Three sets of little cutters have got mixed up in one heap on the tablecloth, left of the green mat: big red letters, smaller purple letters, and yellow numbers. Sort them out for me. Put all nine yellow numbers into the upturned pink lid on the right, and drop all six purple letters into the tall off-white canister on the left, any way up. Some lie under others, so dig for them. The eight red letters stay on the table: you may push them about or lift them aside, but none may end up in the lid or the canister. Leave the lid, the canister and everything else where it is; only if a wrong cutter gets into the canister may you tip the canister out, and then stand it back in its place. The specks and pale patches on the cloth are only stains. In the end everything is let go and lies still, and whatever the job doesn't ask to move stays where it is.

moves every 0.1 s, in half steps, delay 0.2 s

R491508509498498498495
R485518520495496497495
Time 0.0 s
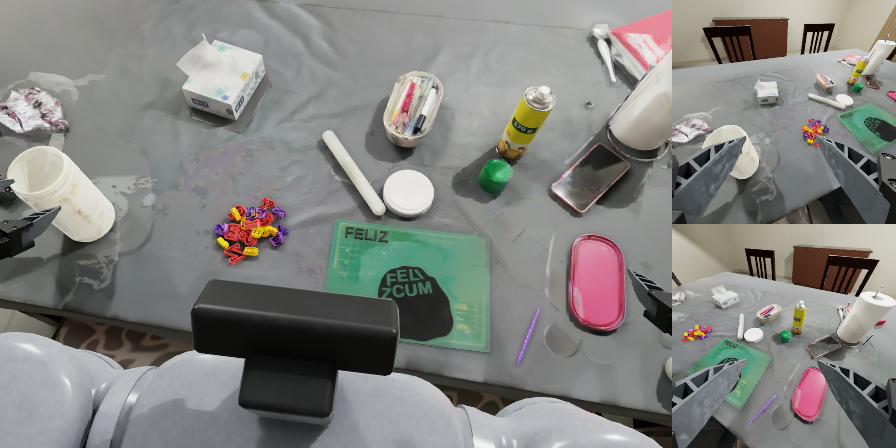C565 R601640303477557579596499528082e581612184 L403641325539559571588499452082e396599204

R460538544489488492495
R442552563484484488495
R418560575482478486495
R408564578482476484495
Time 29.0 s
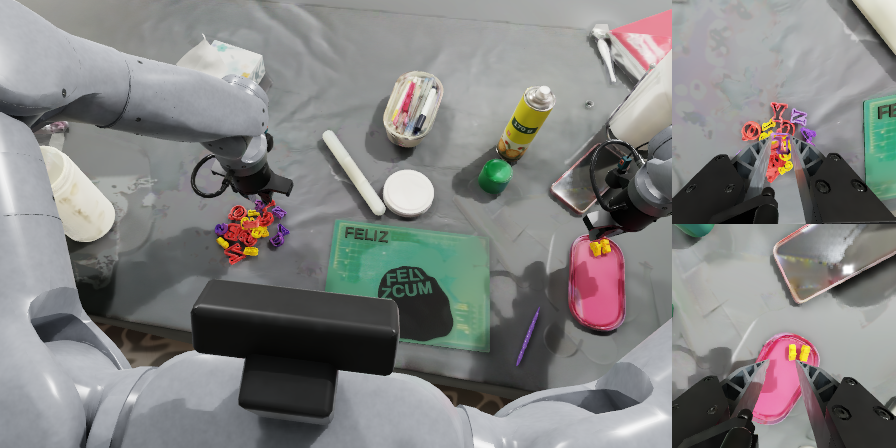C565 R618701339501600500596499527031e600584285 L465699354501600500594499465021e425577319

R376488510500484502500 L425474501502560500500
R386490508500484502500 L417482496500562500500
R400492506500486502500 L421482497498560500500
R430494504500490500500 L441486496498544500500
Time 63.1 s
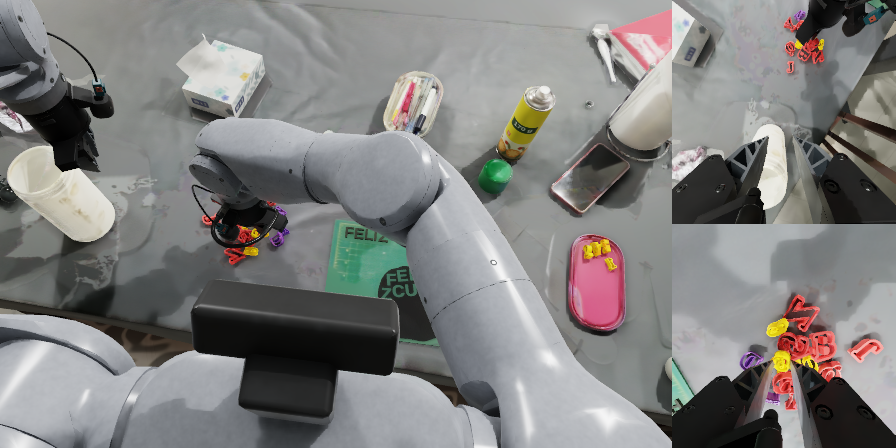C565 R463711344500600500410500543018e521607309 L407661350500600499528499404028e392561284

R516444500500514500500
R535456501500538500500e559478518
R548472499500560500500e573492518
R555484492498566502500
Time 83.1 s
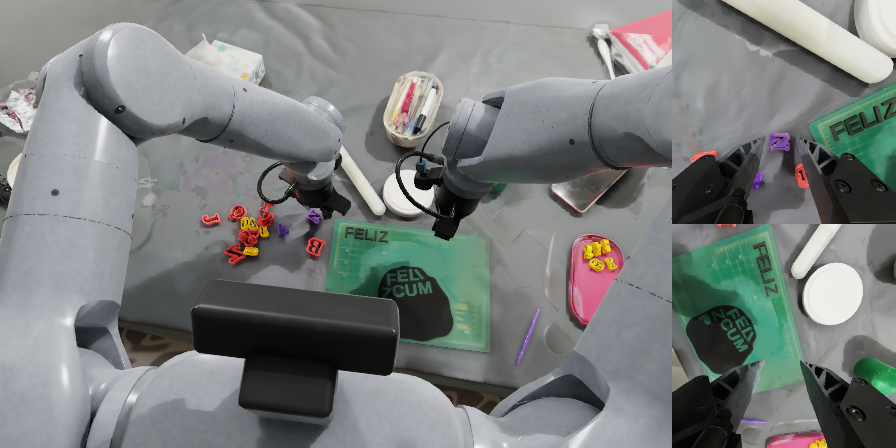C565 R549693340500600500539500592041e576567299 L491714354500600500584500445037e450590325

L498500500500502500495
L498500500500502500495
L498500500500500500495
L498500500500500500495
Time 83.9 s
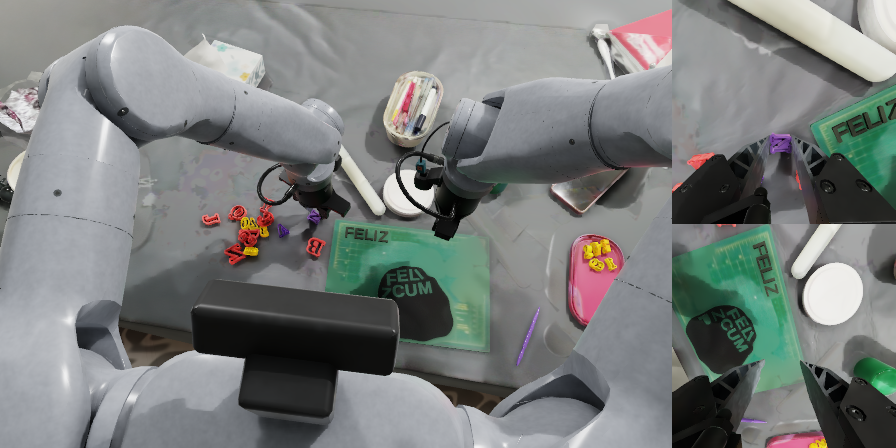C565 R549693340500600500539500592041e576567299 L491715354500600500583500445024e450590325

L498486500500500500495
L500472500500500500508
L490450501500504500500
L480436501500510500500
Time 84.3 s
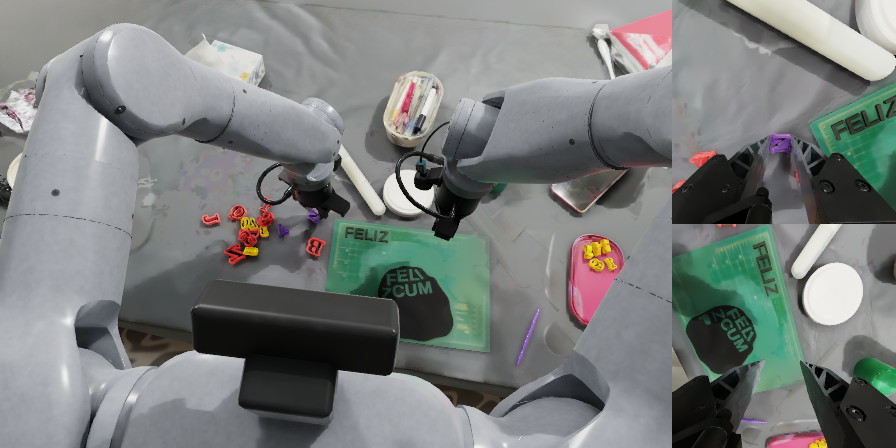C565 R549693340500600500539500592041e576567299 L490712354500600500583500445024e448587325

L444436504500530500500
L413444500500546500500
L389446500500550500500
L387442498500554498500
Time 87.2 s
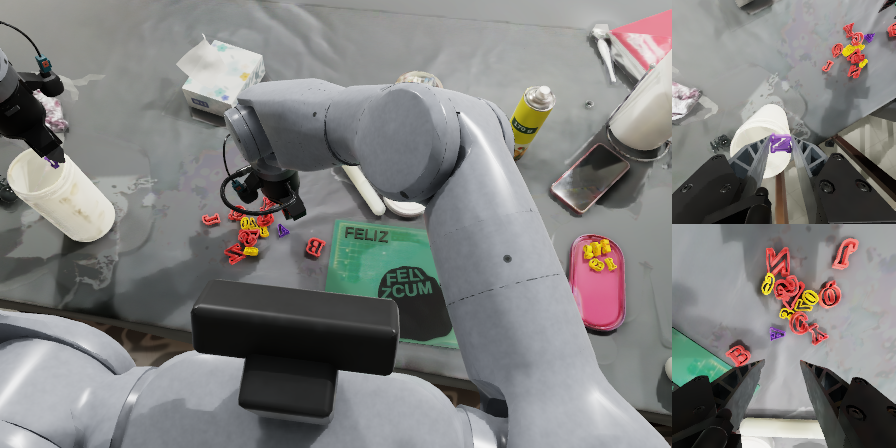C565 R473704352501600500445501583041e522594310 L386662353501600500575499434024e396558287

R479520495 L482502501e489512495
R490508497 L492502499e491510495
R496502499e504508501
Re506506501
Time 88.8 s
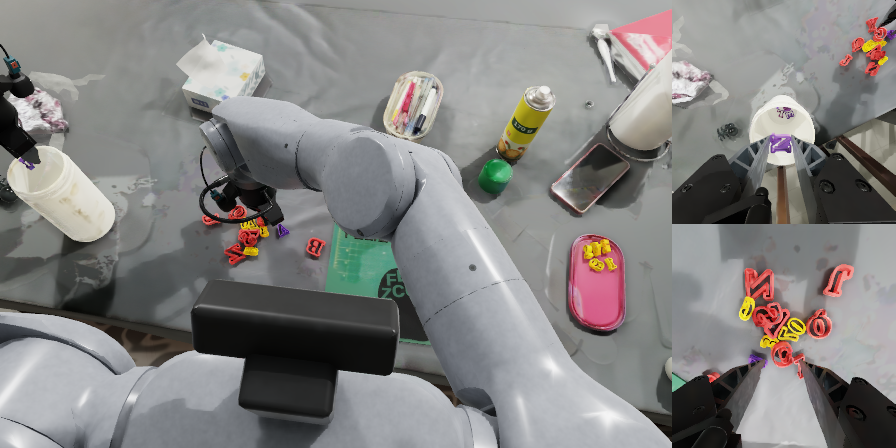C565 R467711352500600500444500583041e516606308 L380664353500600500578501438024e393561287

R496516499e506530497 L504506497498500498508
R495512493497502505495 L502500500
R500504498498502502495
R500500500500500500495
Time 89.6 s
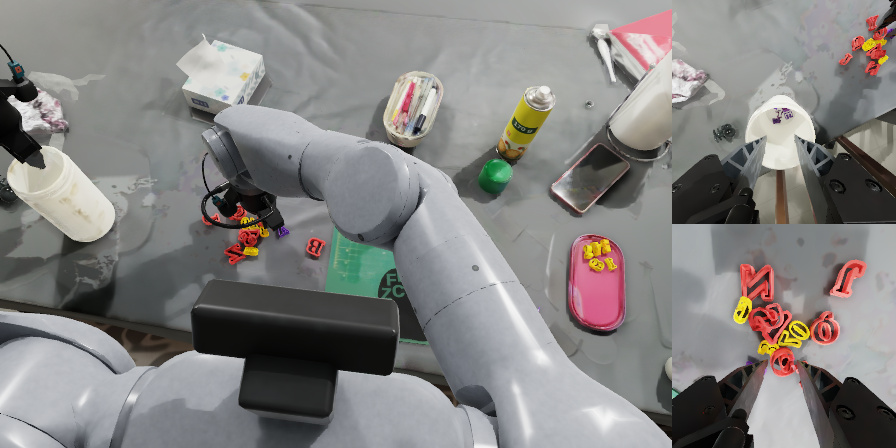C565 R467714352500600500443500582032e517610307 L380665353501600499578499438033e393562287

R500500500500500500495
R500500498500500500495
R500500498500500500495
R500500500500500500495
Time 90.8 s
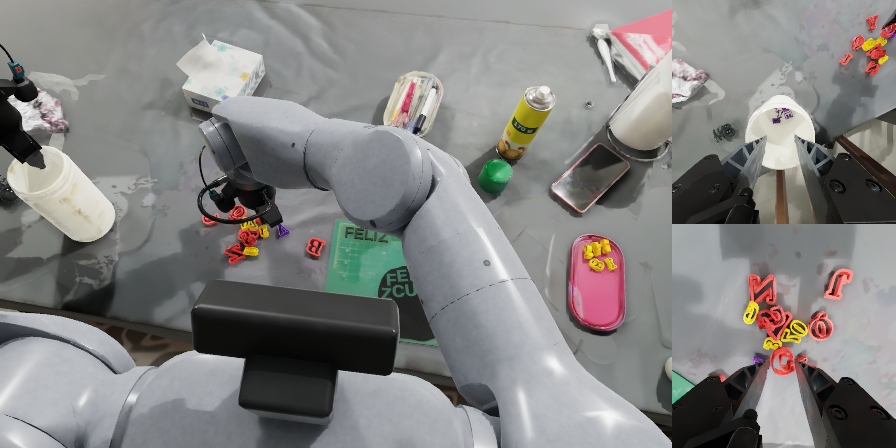C565 R468706351500600499448501585028e523604310 L380665353500600499578499438033e393562287

R582476522500570500500e596498518
R577480517499570504500
R560486511498552502500
R544490508498536500500
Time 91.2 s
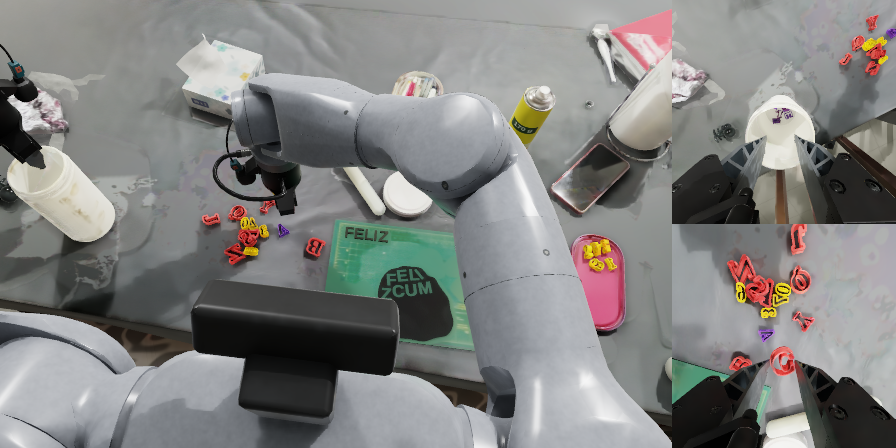C565 R482700356500600501494499600028e536600313 L380665353500600499578499438033e393562287

R519496503498518500500
R506500501
hold
hold
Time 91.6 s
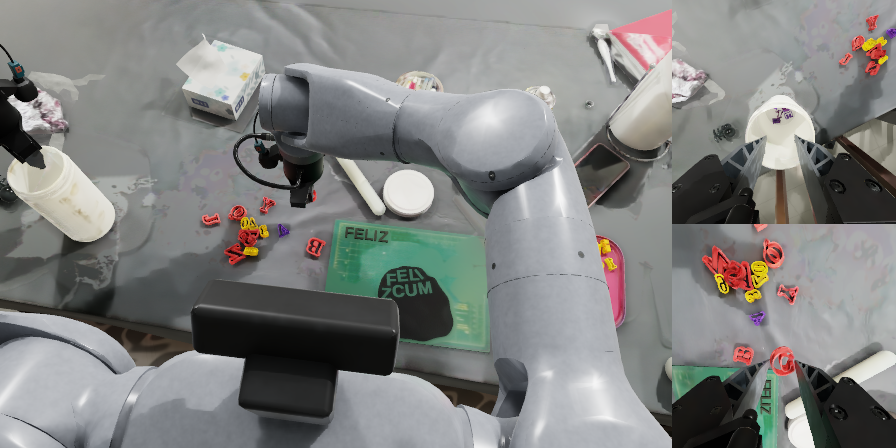C565 R488698357500600500510500600028e544601314 L380665353500600499578499438033e393562287

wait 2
R498510498
R500522498
R500544498
R498560498
R497554496 L514498498500502500506
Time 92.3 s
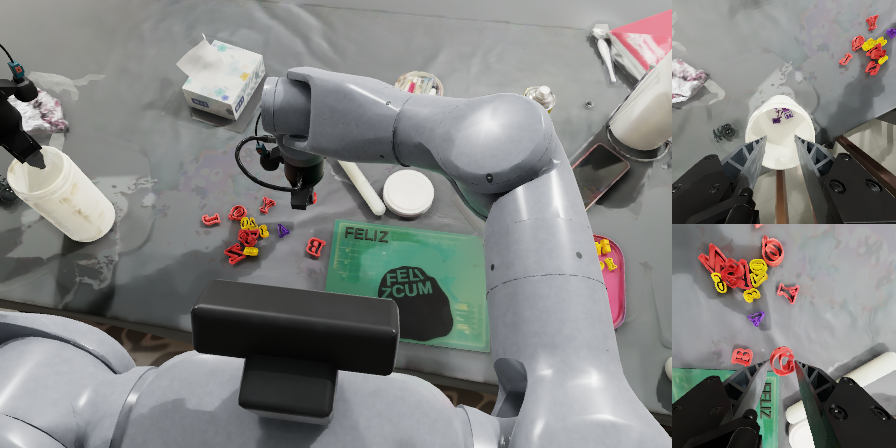C565 R488703357499600500510501599028e543603314 L380665353500600499578499438033e393562287

R497540496e479514497 L528496498500504500506
R498528500e482504499 L566490496502508500500
R500520502 L596486496502512500500
R498510500502498500514 L622494494500518498500
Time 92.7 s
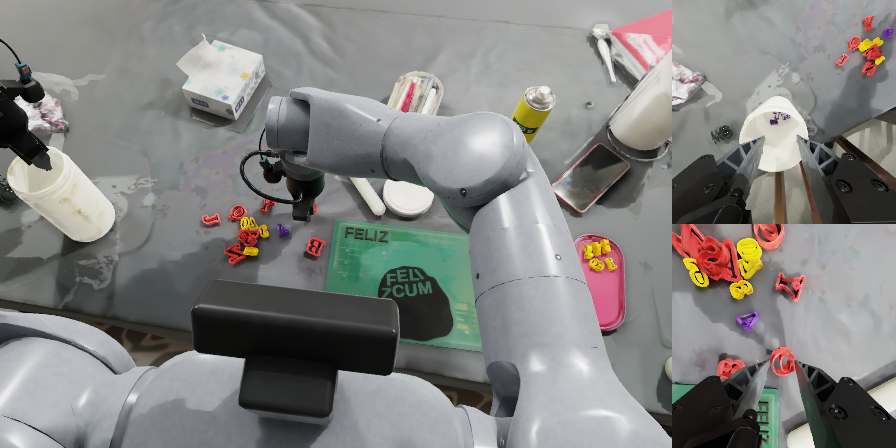C565 R488712357499600499511501599028e540608313 L386665352500600500577500436038e394561287

R498504498502498500508 L630504493500520500500
R500500500 L632526491500520500500
R502498502 L628544490500518498500
R502480502500502500500 L623558486498518498500
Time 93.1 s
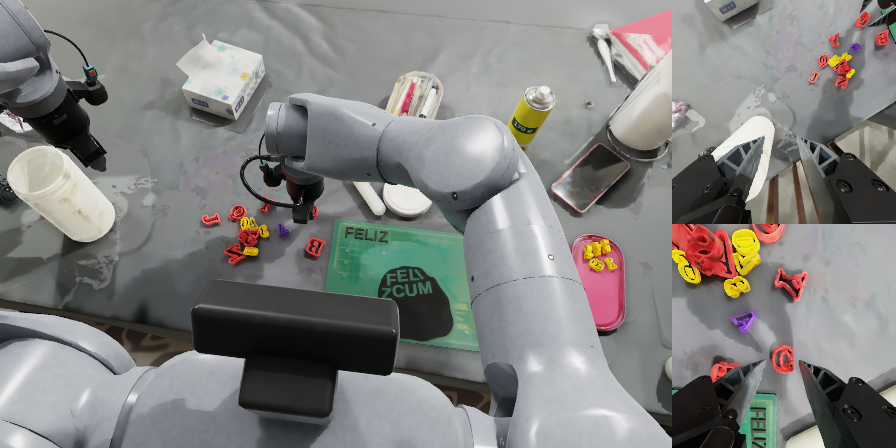C565 R488713356499600500510500600037e539608313 L412665352500600501569501428038e398558290

R500464502500506500500e503464506 L621564486496520501500e554508567
R521442495500510500500e533442507 L619566485496520501500e567510573
R547428489504510497500 L615564485498520502500
R585440474502516500500 L617564485498520500500
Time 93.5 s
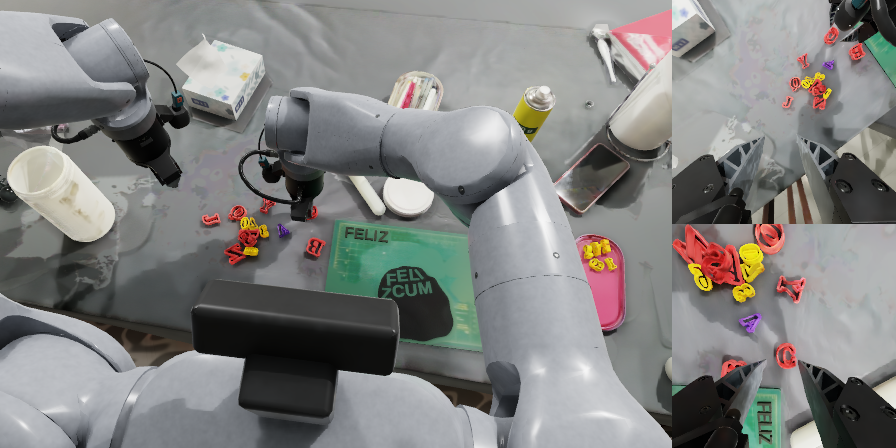C565 R489707355499600499514501599036e544603313 L437677351500600501560500420038e406562301

R615460459500520500500 L621564486498520498500
R634472450500522500500e631452467 L616570489498518500500
R634474448500522500500e621446454 L612576490498518500500
R631474455500518498500 L583586490500512500500
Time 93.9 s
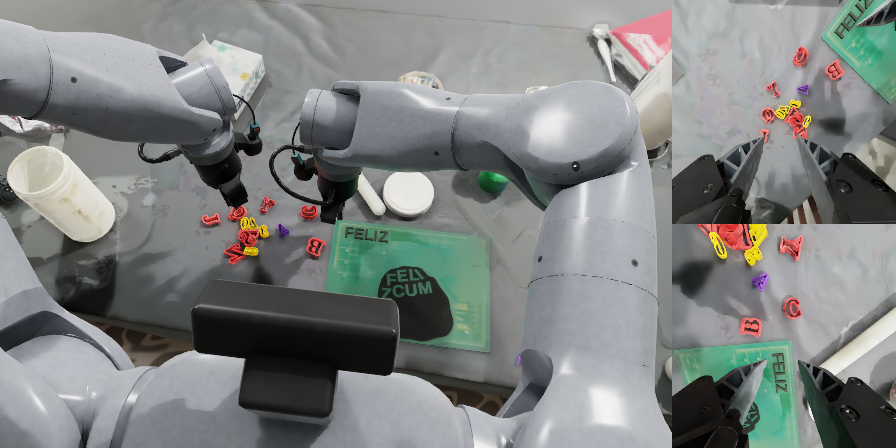C565 R508698347499600499527501596036e565594310 L461691349500600500550500413038e420569314

R619476457500518500500 L557594492
R583482470500514500500 L531574491
R554488480500510500500e527460474 L518548495
R523494493e503466492 L506520501
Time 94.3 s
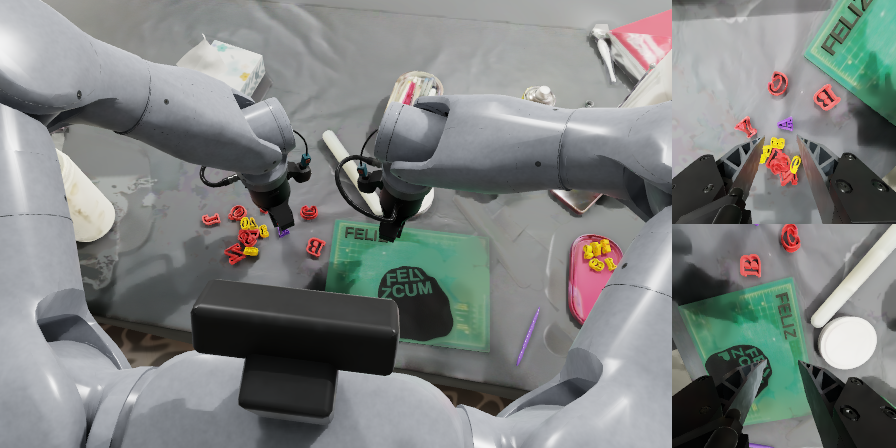C565 R531694338500600499538501593036e582586302 L474707347500600500545500411038e432580322

R512494502 L502506502
hold
hold
hold
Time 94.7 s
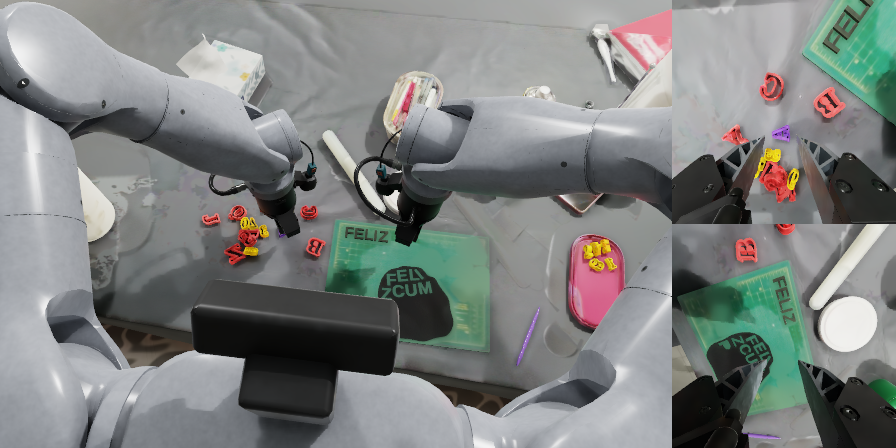C565 R534693337500600500540501592036e585583299 L475710347500600500545500411038e434584323

hold
L502508500
L502514500
L500518500
L498518500
L498516500
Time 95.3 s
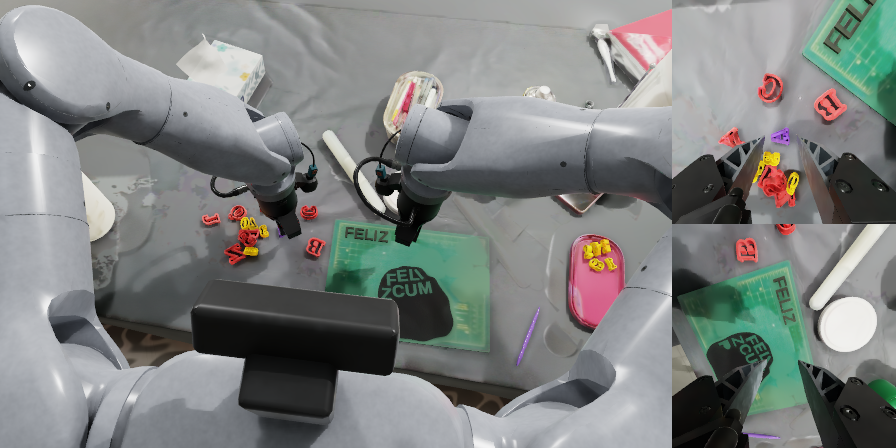C565 R534693337500600500539500592036e585583299 L475712347500600500545500411038e435585323

L496514501
L498510500500500500495
L498504500500500500495
L498502500500500500495
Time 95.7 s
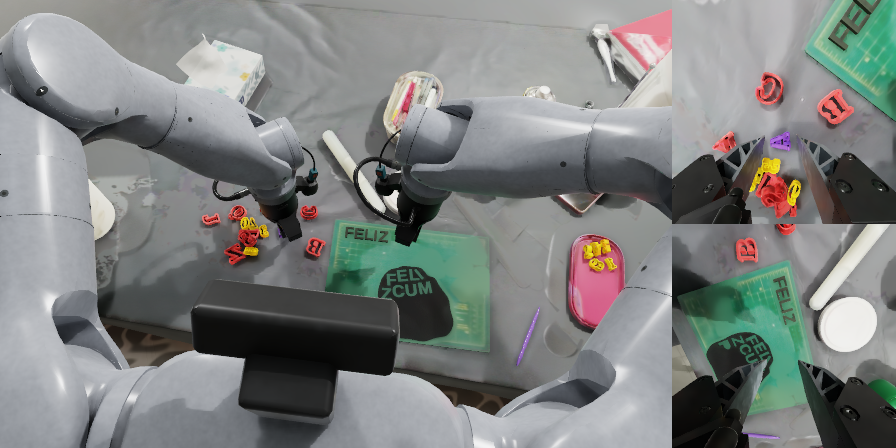C565 R534693337500600500539500592036e585583299 L475715347500600500545500411036e435587324

L498500500500500500495
L498500500500500500495
L496500501500500500495
L498500500500500500495
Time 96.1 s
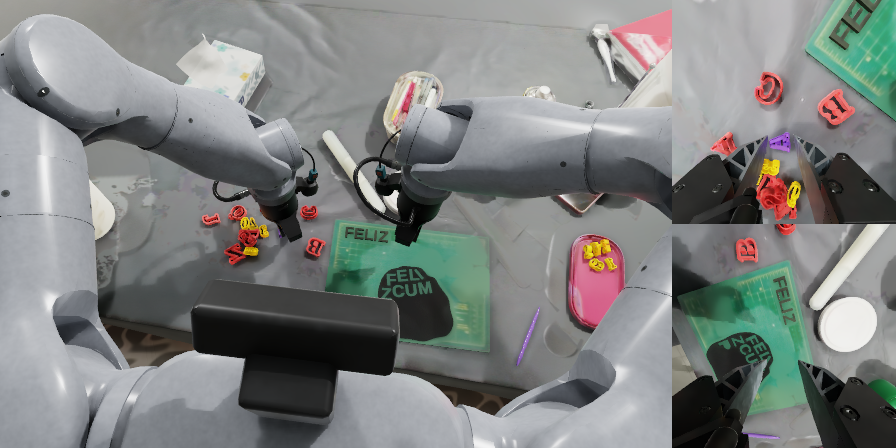C565 R534693337500600500539500592036e585583299 L475715347500600500545500411029e435587324

L498500500500500500495
L498500500500500500495
L498500500500500500495
L500500500500500500495
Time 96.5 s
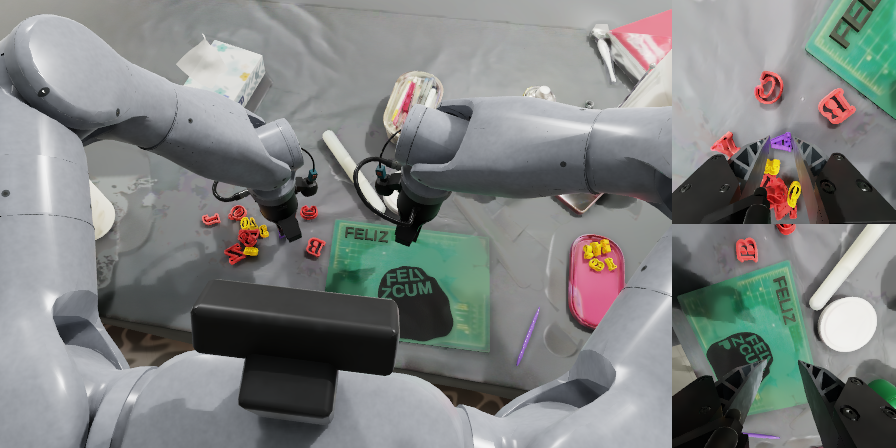C565 R534693337500600500539500592036e585583299 L475715347500600500545500411025e435587324

L500500500500500500508
L500484500
L500468500
L486446502500502500500
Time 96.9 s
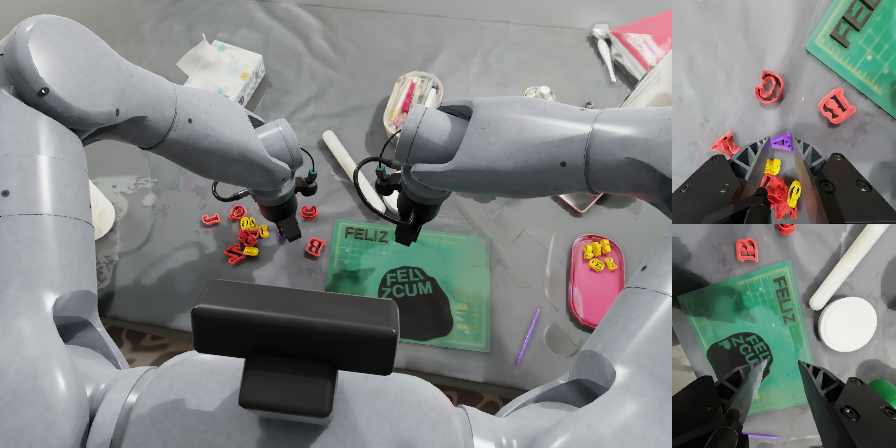C565 R534693337500600500539500592036e585583299 L475714347500600500545500411025e434585323

L472434502500506500500
L430432508500512500500
L398434507500516500500
L390438510502514502500
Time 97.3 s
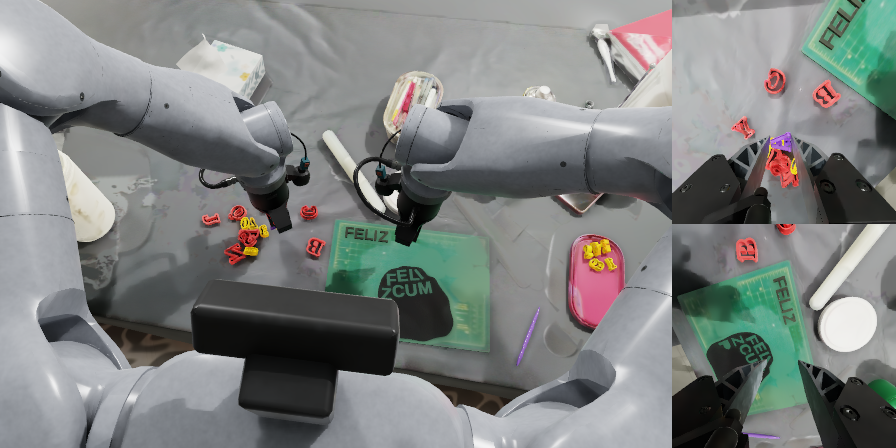C565 R534693337500600500539500592036e585583299 L468702347501600499539499408025e428577319

L400440508502514500500
L430458506500508500500e448472463
L454474505500504500500e464488475
L484488500
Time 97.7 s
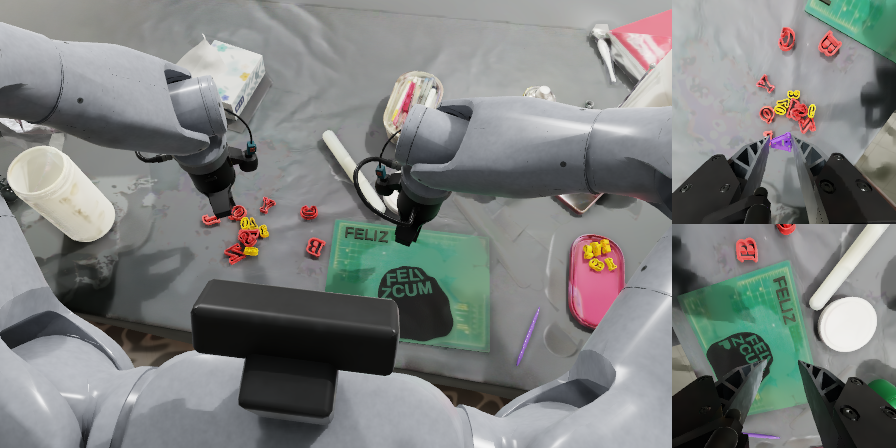C565 R534693337500600500539500592036e585583299 L448691349499600500530500404025e417567312

L494496501
hold
hold
hold
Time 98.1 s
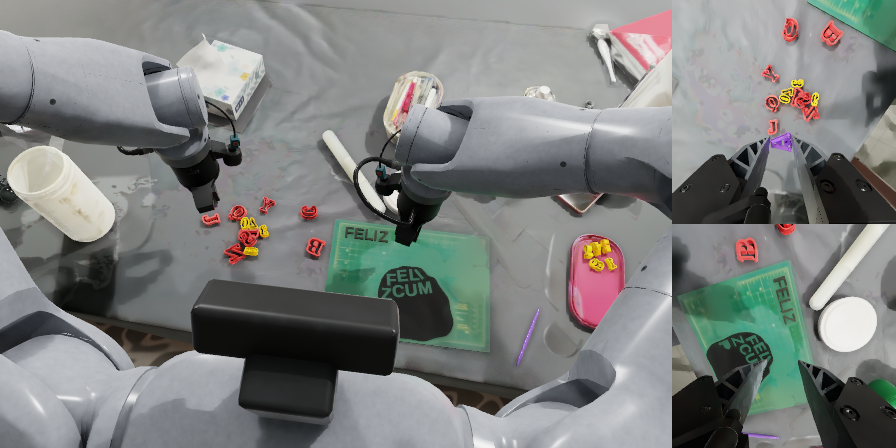C565 R534693337500600500539500592036e584583300 L446690349500600500528500404025e413565309

hold
R486504502500494500500 L488490500500496500500
R472506504500490500500 L476482499500492500500
R435514509500478500500 L444458504500482502500
R405522514500468502500e402488551 L418440506500476500500
R381528513500458500500e375492555 L401426512502470500500
R379528517501454496500 L391420512502468502500
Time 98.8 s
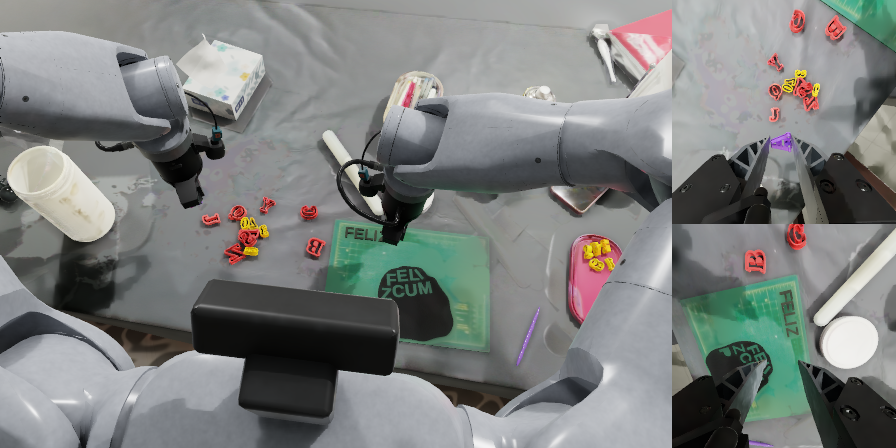C565 R521696338498600499526501596036e574584305 L435682349500600498538498408025e408562303

R367530517500454500500 L387420514504468501500e451480428
R365532514500454500500 L385422515504466499500e458486435
R365532516502454500500 L379442514504466499500
R365532514500454500500 L367460515502466502500
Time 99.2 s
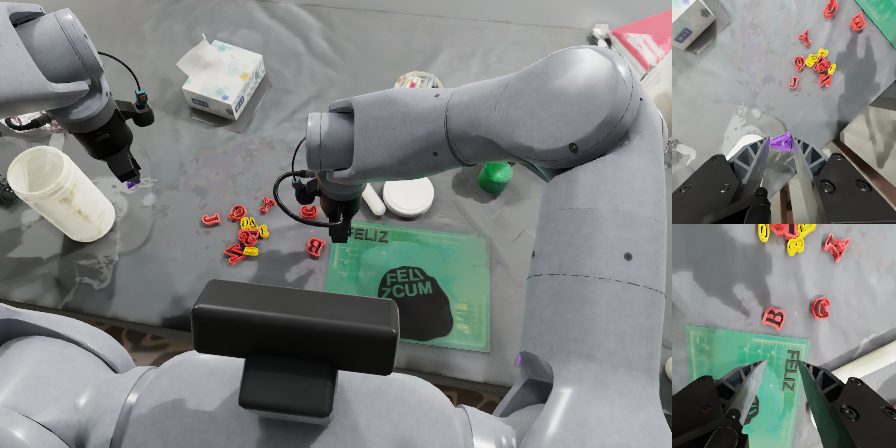C565 R496701343499600499494500600036e548587312 L413667350501600498558498419025e399558291

R378534512500466500500 L372484510502468500500
R388536510502476500500 L378498512502472502500
R422530503500486500500 L416504506500480502500
R447522500e464554487 L446506504500486502500
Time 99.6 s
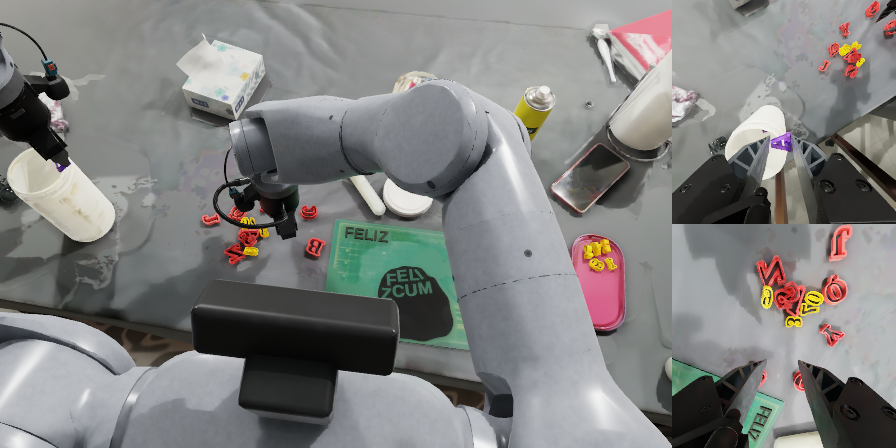C565 R472707346500600500469500595036e527596312 L387662352501600500575499433025e395558286

R478512501e491536495 L476504501500494500500
R487506494 L492502499
hold
hold
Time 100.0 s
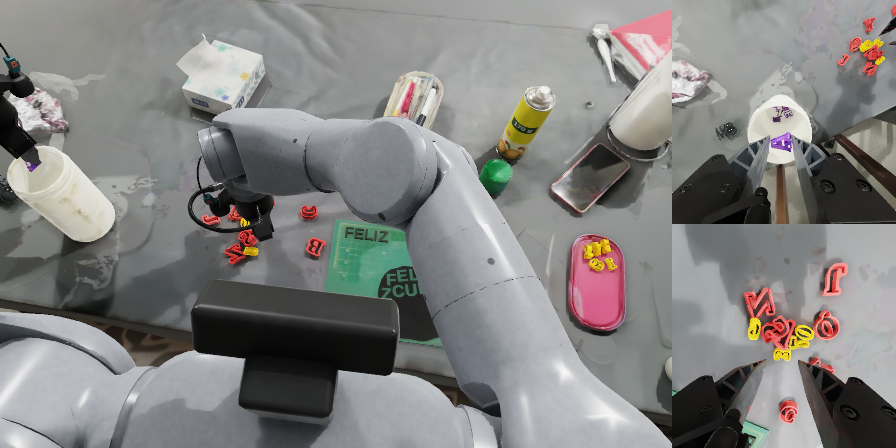C565 R466710346500600500466500594036e520603310 L381663352500600500578500438025e394561286

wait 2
R500508500 L498506500
R500514498 L498510500
R500518498 L500514500
R500518500 L500514502
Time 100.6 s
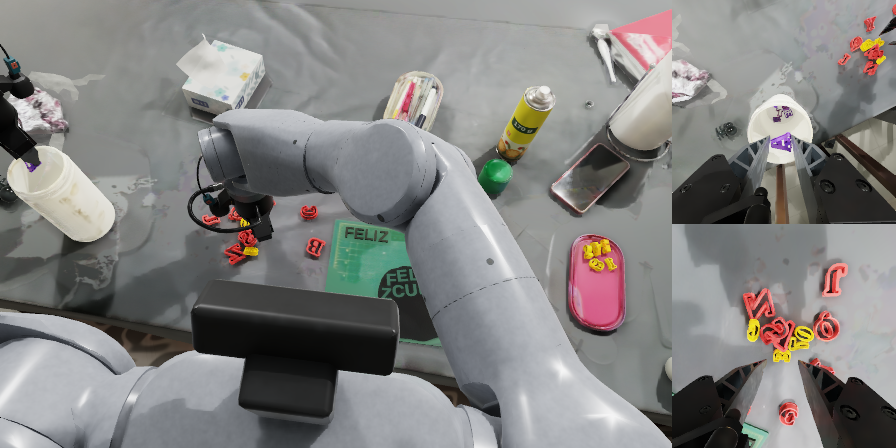C565 R466711346500600499467500594036e520604309 L380664352500600499578500438025e393561286

R500518500e506528497 L500510502500500500514
R500516498e508528499 L500502502500500500508
R499510494498504502495
R502504500500502500495
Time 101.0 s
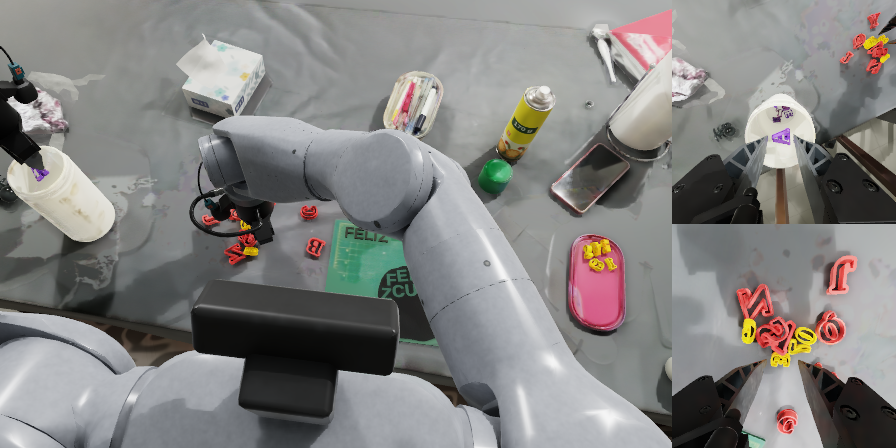C565 R465714346500600500466500594036e519608309 L380666352500600499578500438035e393562287

R502502502500500500495
R502502502500500500495
R502500500500500500495
R502500502500500500495
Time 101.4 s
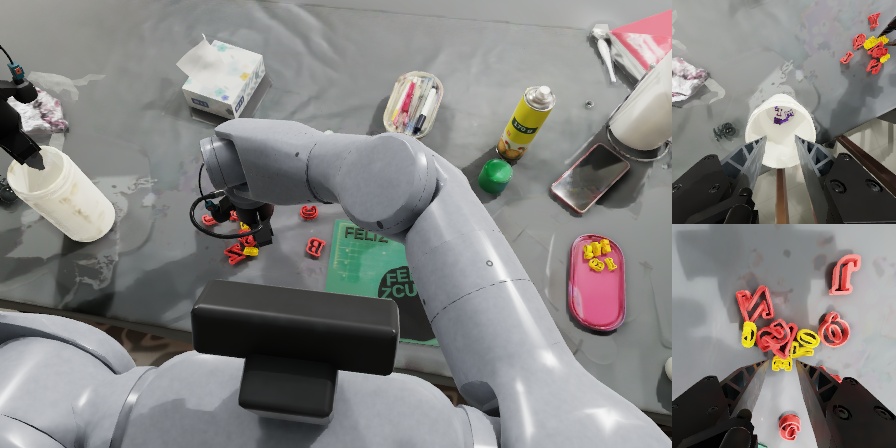C565 R465715346500600500467500594029e520609309 L380665352500600499578500438033e393562287

R502500502500500500495
R502500502500500500495
R502500502500500500495
R502500502500500500495
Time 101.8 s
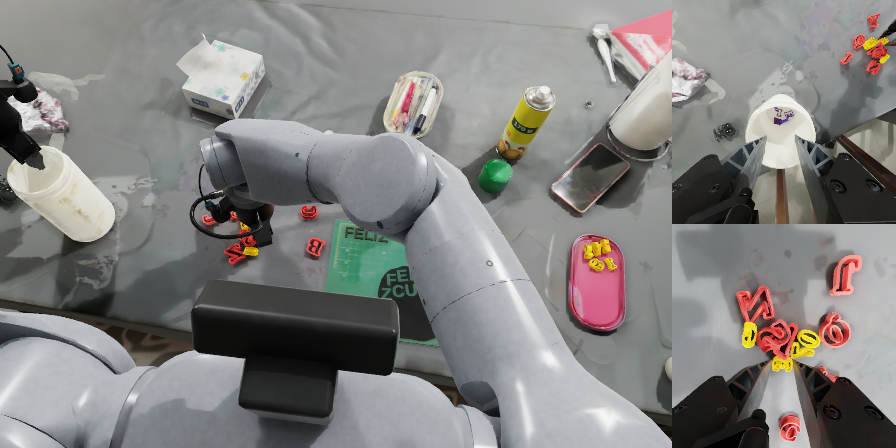C565 R465715346500600500467500594023e520609309 L380665352500600499578500438033e393562287

R502500500500500500495
R500484500500500500508
R500466500
R512448500500508500500
